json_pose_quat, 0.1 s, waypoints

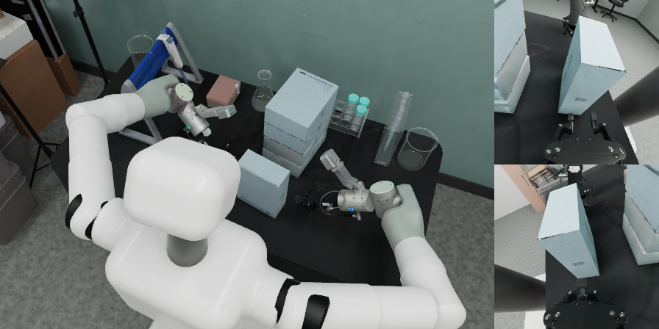R 391 -104 108, -5 85 -53, 94 -14 -31, 0. L 416 128 99, -29 -80 -53, -94 13 31, 31. Camera -250 -233 1255, 50 23 -83, 42 -91 0
{"right": {"position": [0.391, -0.104, 0.108], "rotation": [0.407, -0.709, -0.513, -0.263], "gripper": 0.000}, "left": {"position": [0.416, 0.128, 0.099], "rotation": [0.442, 0.628, -0.609, 0.200], "gripper": 0.031}}

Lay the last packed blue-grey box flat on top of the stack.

{"right": {"position": [0.390, -0.103, 0.105], "rotation": [0.407, -0.709, -0.513, -0.262]}, "left": {"position": [0.417, 0.128, 0.099], "rotation": [0.440, 0.629, -0.609, 0.201], "gripper": 0.032}}
